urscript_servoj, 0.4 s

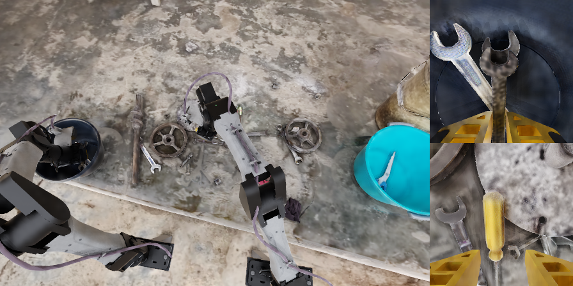R joints 32 146 135 -65 -6 -42, 456 82 47, 15 24 -96, 96 -26 9, 34. L joints 50 114 80 -44 7 27, 279 534 35, 22 8 -97, 38 -92 1, 9. Camera 147 1 753, 34 6 -94, 16 -99 0
servoj([0.5612, 2.5511, 2.3598, -1.1262, -0.1126, -0.7366]) # right
rq_move(162) # right
servoj([0.8748, 1.9907, 1.3942, -0.7731, 0.1252, 0.4695]) # left
rq_move(230) # left

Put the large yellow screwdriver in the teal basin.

servoj([0.5743, 2.5526, 2.3277, -1.0912, -0.1064, -0.7404]) # right
rq_move(163) # right
servoj([0.8748, 1.9898, 1.3942, -0.7731, 0.1252, 0.4695]) # left
rq_move(191) # left
